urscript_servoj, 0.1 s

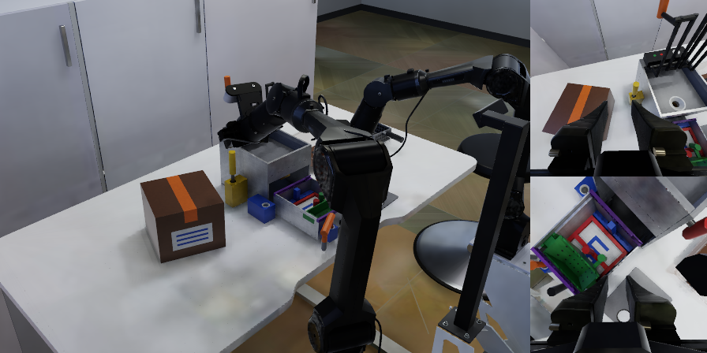R joints 25 95 -70 12 50 -26, 331 -93 94, 23 25 -94, 71 -70 -1, 26. L joints -25 90 -80 21 39 -26, 431 140 227, 74 -5 -67, -15 -98 -9, 35. Camera -366 801 762, 63 -58 -52, -68 -73 0
servoj([0.4313, 1.6665, -1.2153, 0.2082, 0.8684, -0.4623]) # right
rq_move(189) # right
servoj([-0.4282, 1.5634, -1.3995, 0.3637, 0.6794, -0.4577]) # left
rq_move(167) # left

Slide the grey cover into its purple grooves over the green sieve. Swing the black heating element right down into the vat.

servoj([0.3086, 1.6200, -1.1361, 0.2867, 0.8761, -0.6555]) # right
rq_move(190) # right
servoj([-0.4779, 1.6448, -1.5093, 0.4931, 0.6911, -0.5979]) # left
rq_move(165) # left
